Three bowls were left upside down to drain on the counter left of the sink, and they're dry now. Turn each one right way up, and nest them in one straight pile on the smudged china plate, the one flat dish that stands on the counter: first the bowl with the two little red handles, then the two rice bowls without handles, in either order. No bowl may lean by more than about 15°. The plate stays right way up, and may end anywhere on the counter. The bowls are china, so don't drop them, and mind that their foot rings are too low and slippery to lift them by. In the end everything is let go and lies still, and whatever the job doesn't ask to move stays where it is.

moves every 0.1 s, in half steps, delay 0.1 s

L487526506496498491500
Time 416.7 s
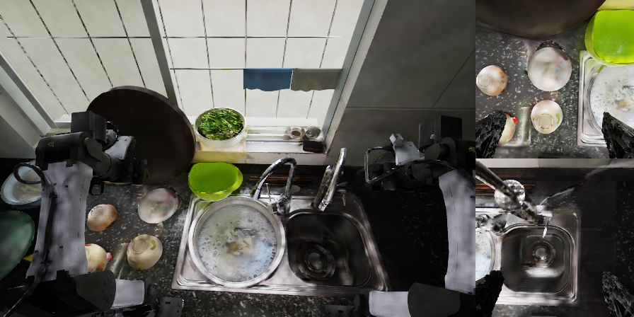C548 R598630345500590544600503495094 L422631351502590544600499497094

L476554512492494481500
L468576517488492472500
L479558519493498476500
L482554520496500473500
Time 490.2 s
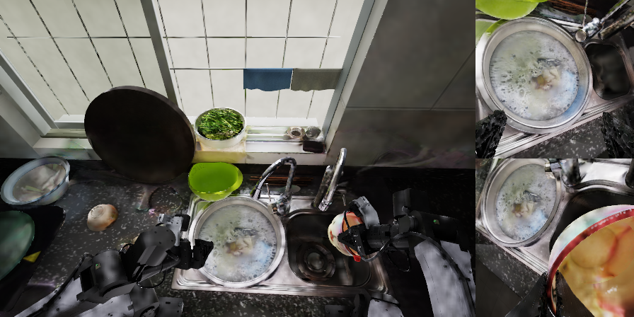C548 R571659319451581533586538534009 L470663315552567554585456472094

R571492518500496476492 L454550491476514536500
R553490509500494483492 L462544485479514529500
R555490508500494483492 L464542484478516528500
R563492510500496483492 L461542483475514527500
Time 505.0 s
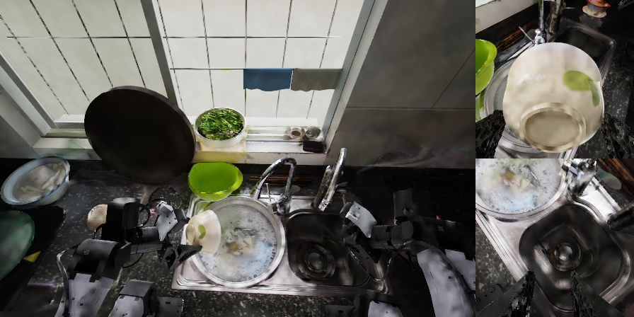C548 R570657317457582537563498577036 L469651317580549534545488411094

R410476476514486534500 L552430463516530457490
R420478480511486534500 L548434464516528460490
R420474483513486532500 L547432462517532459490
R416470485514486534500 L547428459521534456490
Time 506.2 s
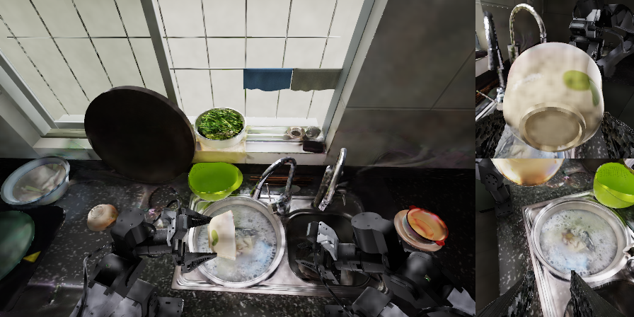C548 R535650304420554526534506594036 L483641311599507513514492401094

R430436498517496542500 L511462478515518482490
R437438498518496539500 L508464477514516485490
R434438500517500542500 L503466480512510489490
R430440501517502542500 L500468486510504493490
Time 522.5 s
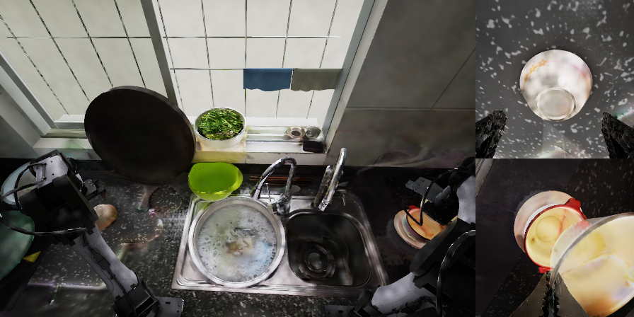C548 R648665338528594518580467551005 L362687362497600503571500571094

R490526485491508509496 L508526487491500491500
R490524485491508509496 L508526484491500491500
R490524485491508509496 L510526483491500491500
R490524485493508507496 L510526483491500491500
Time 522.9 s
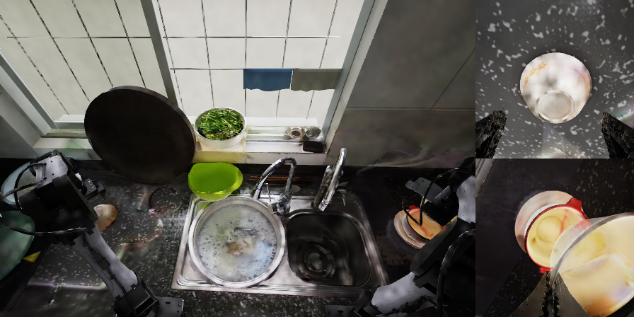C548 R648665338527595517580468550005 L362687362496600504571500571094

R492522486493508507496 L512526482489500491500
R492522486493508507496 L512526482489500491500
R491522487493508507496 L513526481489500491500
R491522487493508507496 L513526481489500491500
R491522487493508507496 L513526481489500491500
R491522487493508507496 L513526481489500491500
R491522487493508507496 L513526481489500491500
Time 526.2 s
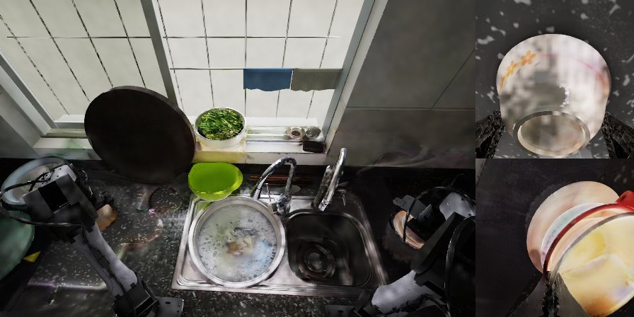C548 R646685335525596513583472548005 L366700358504600497570500571094

R501524512507498503496 L481494511506500508500
R499514508 L481494511506500508500
R497506507504498502496 L482494510506500508500
R496504505 L482494510506500508500
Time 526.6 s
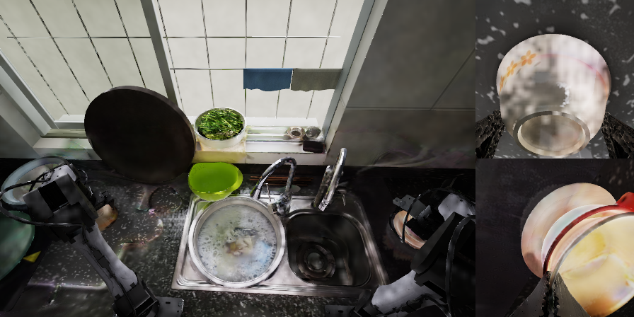C548 R647686335526595515583470548005 L366700358504600497570500571094

R495504506 L482494510506500508500
R495504506 L482494510506500508500
R495504506 L481494511506500508500
R495504506 L484494509505500507500
R495504506 L484494509505500507500
R495504506 L486494508505500507500
R495504506 L486494508505500507500
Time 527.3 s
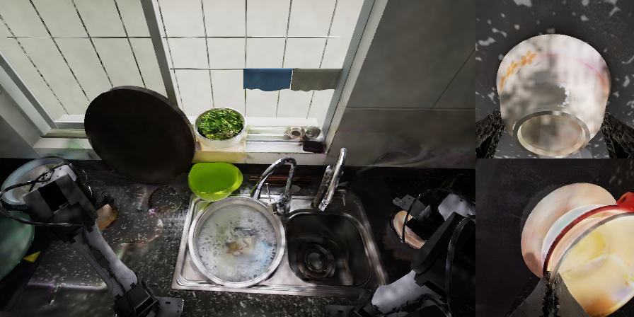C548 R647686335526595515583470548005 L365700358503600497570500571094

R495504503 L486494508503500505500
R495504503 L486494508503500505500
R496504505 L486494508503500505500
R496502505 L486494508503500505500
R497502502 L486494508503500505500
R497502502 L489494505
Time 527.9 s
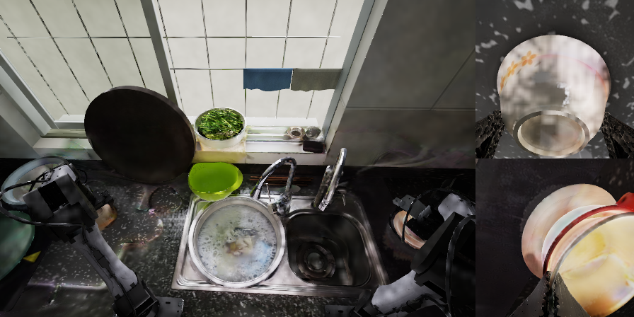C548 R647686336526595515583470548005 L365700359502600498570500571094

R497502502 L495496503
R495502503
R498502504
R497502502
R497502502
R498502504
R497502502 L503500498
R497502502 L503500498
R497502502 L503500498
R497502502 L503500498
R497502502503498500522 L503500498500502500460
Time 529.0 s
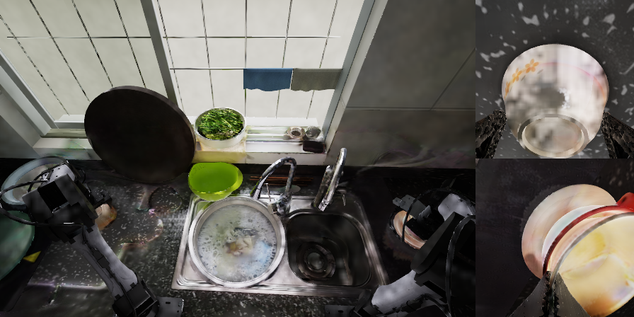C548 R647686336526595515583470548005 L363700360500600499570501572094

R497502502502498499522 L503500498500502500460
R497502500500500500516 L504500499499502498460
R490504492 L504500499499502498460
R489506491496500505500 L504500499499502498460
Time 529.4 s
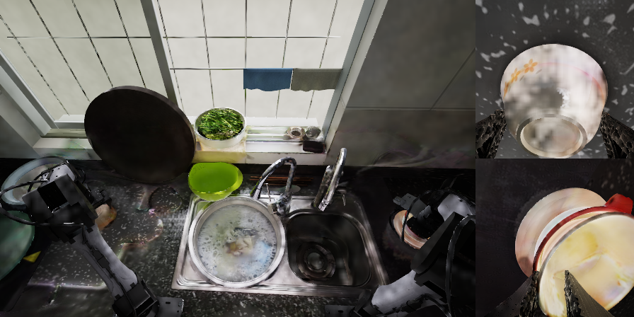C548 R648685337527595518582468547026 L363700360500600499570501572092

R489506491496500505500 L504500499
R489506491496500505500 L504500499
R489506491496500505500 L504500499
R481474494499498506510 L512458499502504496490
R474442498502498506510 L519416499504506495490
R467422494503496508506 L546410489508508487490
R469398495506498501500 L574418477512508482490
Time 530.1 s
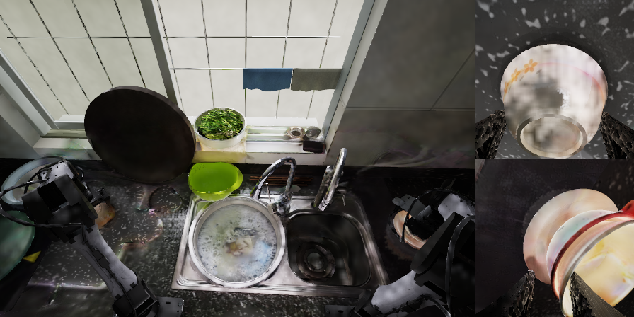C548 R645685336523596516583472548035 L363696360500600499571500571092

R473394497509498499500 L593428469511508478490
R450420484503496505500 L604434471514510475490
R428446475501492512500 L605440480519512475490
R411462467500490517500 L609442485523512474490
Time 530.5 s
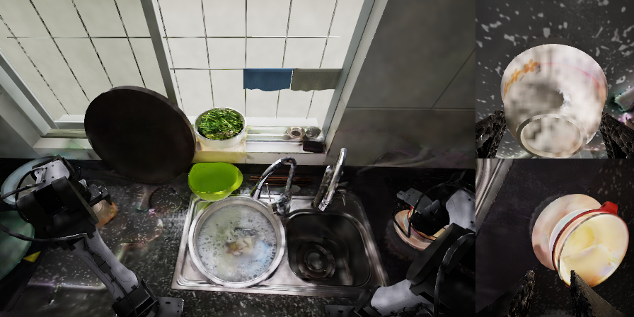C548 R641674335521596519583472548036 L371687356507600504572492569092

R423470471499490516500 L596450491521512478490
R417474468499490516500 L597448495524512478490
R412472469500490517500 L599448494524512476490
R403466466503488518500 L608446490526512474490
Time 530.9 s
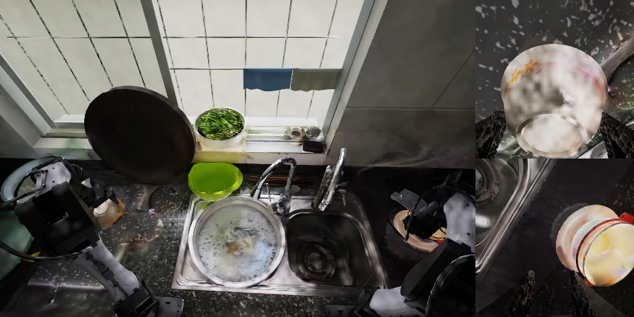C548 R631670331513597520582478552036 L381682354515598512574481564092

R422468472503492515500 L591450494522510479490
R419470471501490516500 L597450495527512479490
R413474470501490519500 L601450498528512478490
R403470466504488519500 L611448495532514475490
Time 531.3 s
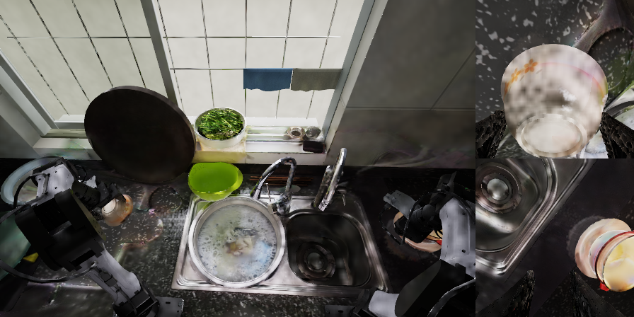C548 R619666328506597523581482556036 L391676353523595520575470559092

R420472470503492515500 L592452502529512479490
R420474470504492517500 L590450503532510480490
R414478472504492519500 L591452504535510480490
R402476469505490521500 L603448504538510478490
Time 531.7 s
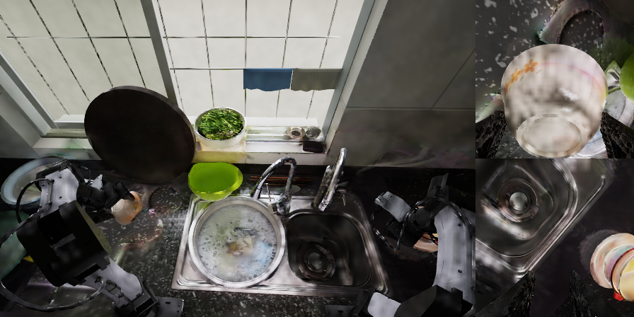C548 R608663325497596527579486560036 L402671351530591528574459553092

R422476472504494517500 L583452510536508482490
R423476471504494517500 L585452509537508479490
R418480470504492519500 L588454504536508477490
R404478467506490523500 L604452498538510474490
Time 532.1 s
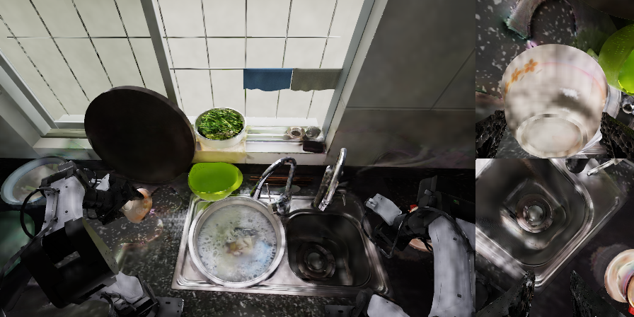C548 R597660323489595530576489564036 L412666350537585537574449544092

R426482471505494518500 L584454502533508477490
R428480470505494518500 L585454499534510476490
R422482469505492521500 L588454497535510473490
R408480467507488524500 L605454490538514471490
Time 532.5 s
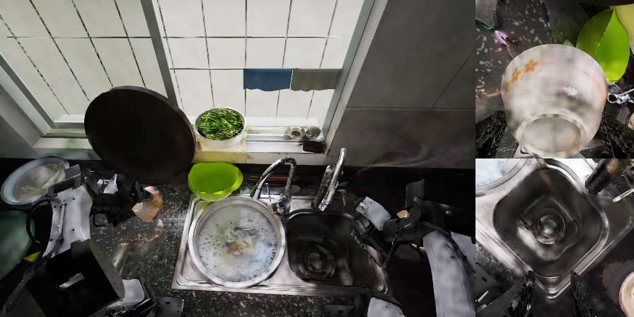C548 R585658320479592533573492568036 L423662347544578544572440535092

R430482471507494520500 L584454495533512474490
R435478480509494520500 L583452493535514473490
R430476488513492522500 L586452491534516471490
R418472491517486525500 L599452481537518469490
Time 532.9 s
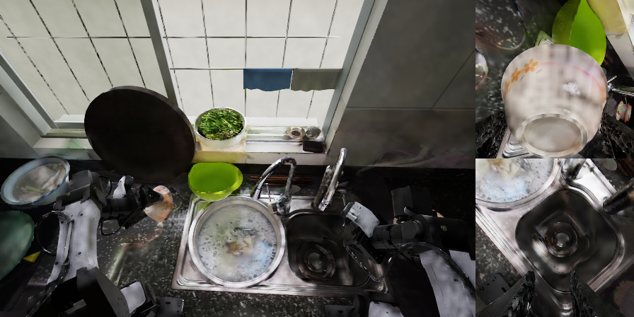C548 R573656316468588534568496573036 L434658344552569550568431524092

R414466492522486528500 L603446476539522468490
R413462495522486531500 L601444473539524465490
R416464495520488532500 L594446473535524466490
R416460498520488532500 L593448469534528464490
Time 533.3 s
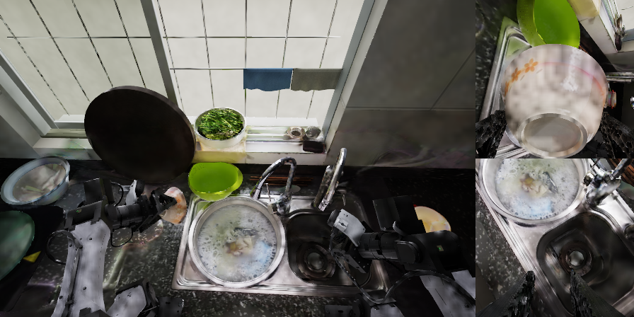C548 R560654311454582534559500581036 L446654339563557552563423509092

R415458501521490534500 L594446463534530464490
R425456508521494529500 L584448466533530467490
R426450510523496533500 L580446461531532468490
R422444511525496536500 L576446459531532468490
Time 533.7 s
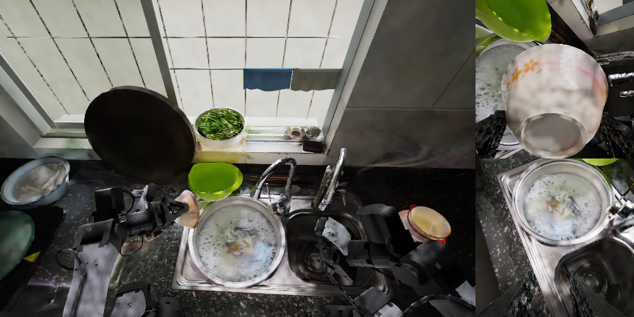C548 R547653306439574530548504587036 L458651334574545550554416494092

R425444508525496536500 L572450457528534470490
R420436507526496540500 L572448452528536470490
R418430509525498543500 L568446450528536470490
R420428507525498543500 L565448450527536472490
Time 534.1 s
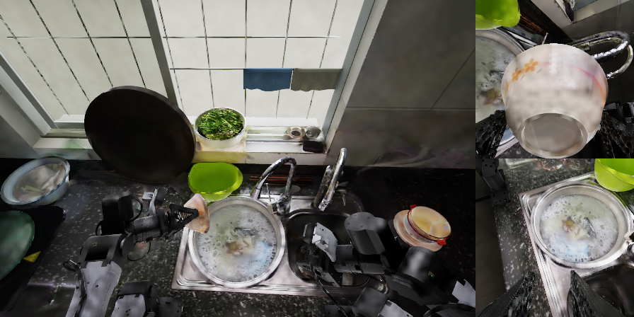C548 R536651302428564525538507592036 L467647328584533543544412481092

R416422505526500548500 L561446447528536473490
R413418505527502552500 L561442447529536472490
R420420505523504550500 L554448452529532475490
R420414505524510554500 L555444449529532472490
